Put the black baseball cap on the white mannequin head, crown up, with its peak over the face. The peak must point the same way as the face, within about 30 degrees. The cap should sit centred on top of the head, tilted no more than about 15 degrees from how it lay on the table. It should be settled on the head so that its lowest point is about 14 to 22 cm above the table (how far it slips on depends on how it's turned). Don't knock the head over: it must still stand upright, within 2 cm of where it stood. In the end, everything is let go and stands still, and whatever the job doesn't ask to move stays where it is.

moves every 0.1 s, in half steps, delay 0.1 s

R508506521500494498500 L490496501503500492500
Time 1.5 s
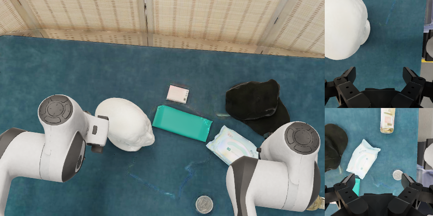C573 R570768290501600499484499401085e552685174 L445770307498600499486499401085e429684190

R514514543500490498500 L480492502505500486500
R527526582500476494500 L460486503510502471500
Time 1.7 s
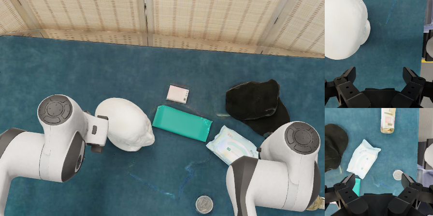C573 R570768291501600499485499401085e552684174 L444769307499600500486500401085e428684189

R539538613497464492500 L448480504515504461500
R544546627495454490500 L438480503518504452500
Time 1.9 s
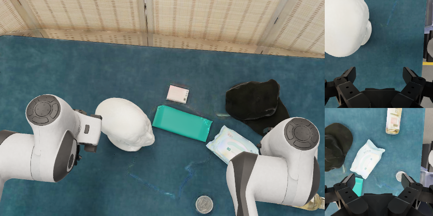C573 R572769298503600501492502400085e553681181 L440767308507600502486503401085e426686188

R545550631495450490500 L436480499520504448500
R542548627495448490500 L440482497520504448500
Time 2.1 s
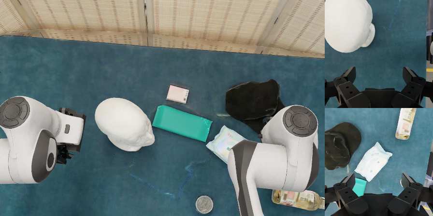C573 R575772304505600502501502400085e555679188 L436765308516599505486507401085e425687186

R540544621495448488500 L444484499520504448500
R538540617497448488500 L446484500520504450500
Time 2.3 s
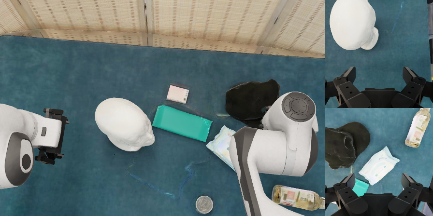C573 R578776315508600502516501401085e557677200 L429763308532594511488515402085e421689183

R535536614499446488500 L446482502520506450500
R535536614501446490500 L446476504520506450500
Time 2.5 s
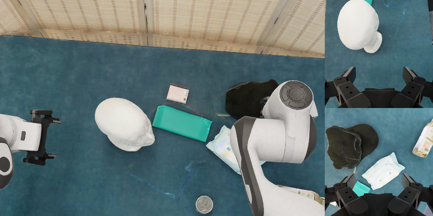C573 R580777321509599503525501403085e558676207 L425762308541590514490520403085e419690182

R537538613501446490500 L444470505518506450500
R540540617501448490500 L444466505516508449500
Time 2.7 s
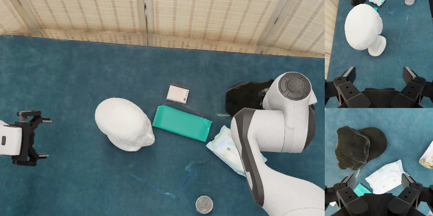C573 R583780331511599507541501409085e559676216 L419761309554582520493528404085e416692181

R542542621501448488500 L444466507516508449500
R542544627503450490500 L443468511516510451500
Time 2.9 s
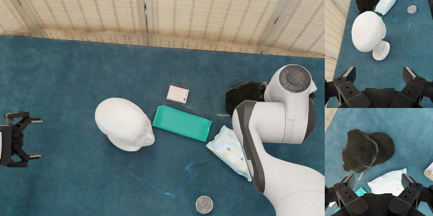C573 R585782337512599509549502413085e560677221 L416759308562575523496532405085e413692181

R545548633503450490500 L441470513516510451500
R542544621501460492500 L451474514513510459500
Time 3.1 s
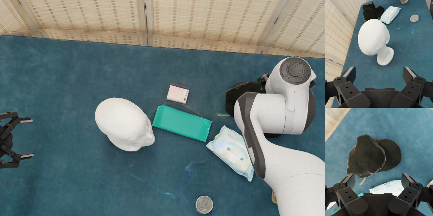C573 R587784345513598512559502420085e561678229 L411756309571565526500537407085e409693182

R537540607502468494500 L459478513509508465500
R526530574500480496500 L477486510504508480500
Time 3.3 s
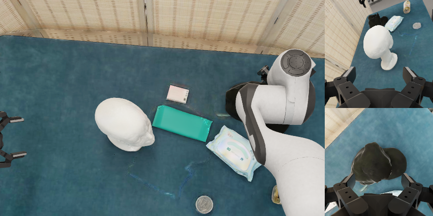C573 R591788355514598514568501427085e562681238 L406754309579554528504541409085e404693184

R516520547500488498500 L491490509501506490500
R510510523500492500500 L500494506500506496500
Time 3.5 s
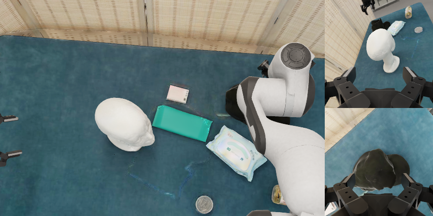C573 R592790359515598515571500429085e563683242 L404754310581551529505542409085e403693186

R507504513 L504496504500506496500
R505502508 L504498502500506496500
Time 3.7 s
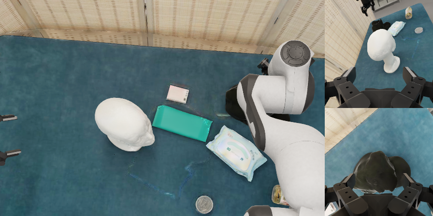C573 R592790360515598515571500430085e563683243 L404753310581551528505542409085e402693186

R504504506 L504500502500506496500
R504506504
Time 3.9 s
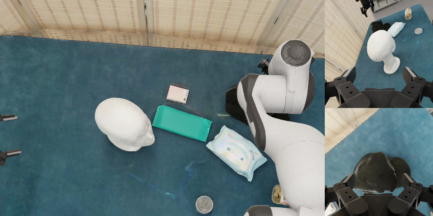C573 R592789360515598515572500430085e563683243 L404753310582550528505542409085e402693186

R502506504
R500506502
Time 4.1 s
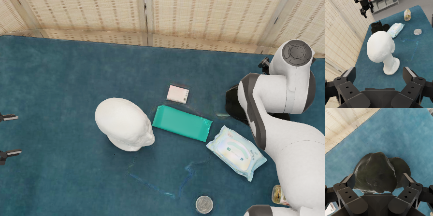C573 R593790360514598515572500431085e563683243 L405753310582550527504542409085e402692188

hold
hold
